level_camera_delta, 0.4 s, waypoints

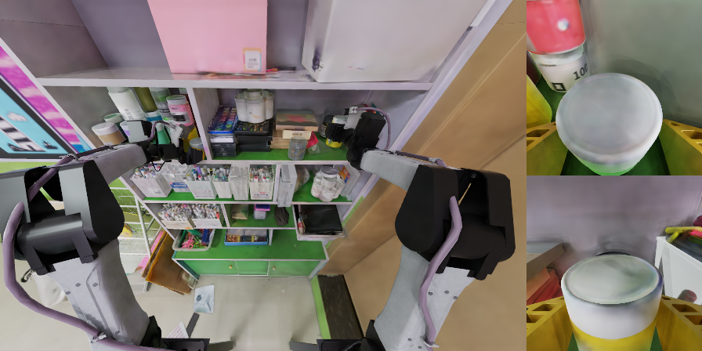R 319 257 587, 4 4 100, 100 1 -4, 65. L -260 330 519, 67 31 67, 71 -3 -70, 75. Camera 610, 1 67 74, 100 -1 0

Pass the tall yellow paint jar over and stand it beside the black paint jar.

R499507507501500500487 L497502501499498501497
